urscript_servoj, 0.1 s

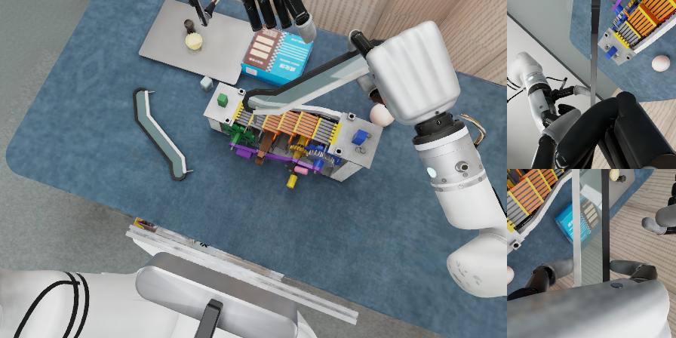R joints 74 -60 -19 -111 -71 96 -29, 434 -70 371, 49 48 -73, 38 63 68, 41, tips 2 94 128, -7 130 147, -14 81 85, -30 80 74, -46 82 66. L joints -98 -56 -49 -61 75 -81 -84, 437 15 398, -16 -85 -51, 73 24 -63, 26, tips 8 96 122, 27 120 144, 22 86 74, 40 82 70, 57 84 62. Camera 138 -5 751, 24 8 -97, 33 -94 1
servoj([1.2920, -1.0421, -0.3347, -1.9387, -1.2432, 1.6733, -0.5017]) # right
rq_move(149) # right
set_thumb([0.002, 0.094, 0.128]) # right
set_index([-0.007, 0.130, 0.147]) # right
set_middle([-0.014, 0.081, 0.085]) # right
set_ring([-0.030, 0.080, 0.074]) # right
set_little([-0.046, 0.082, 0.066]) # right
servoj([-1.7106, -0.9844, -0.8506, -1.0701, 1.3145, -1.4137, -1.4620]) # left
rq_move(186) # left
set_thumb([0.008, 0.096, 0.122]) # left
set_index([0.027, 0.120, 0.144]) # left
set_middle([0.022, 0.086, 0.074]) # left
set_ring([0.040, 0.082, 0.070]) # left
set_little([0.057, 0.084, 0.062]) # left

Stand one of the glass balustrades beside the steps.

rq_move(255) # right
set_little([-0.046, 0.082, 0.067]) # right
servoj([-1.7117, -0.9876, -0.8547, -1.0703, 1.3184, -1.4142, -1.4653]) # left
rq_move(190) # left
set_thumb([0.008, 0.097, 0.121]) # left
